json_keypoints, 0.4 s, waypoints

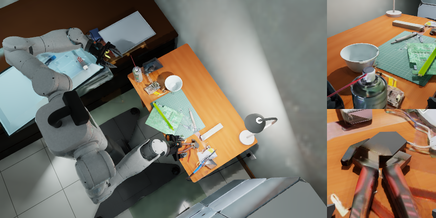R 394 -260 15, 69 -25 -68, -34 -94 0, 70. L 309 332 184, 55 -78 -31, -82 -58 0, 69. Camera 193 -372 1393, 15 26 -95, 86 -51 0
{"right": {"points": [311.5, -230.2, 96.7, 409.3, -217.5, 14.7, 378.5, -302.6, 14.8]}, "left": {"points": [243.1, 425.6, 221.1, 272.5, 306.7, 184.1, 345.0, 357.7, 184.0]}}

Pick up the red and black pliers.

{"right": {"points": [313.2, -231.2, 95.4, 399.5, -250.8, 13.7, 392.7, -269.7, 13.5]}, "left": {"points": [243.2, 425.6, 221.2, 272.5, 306.6, 184.2, 345.2, 357.8, 184.1]}}
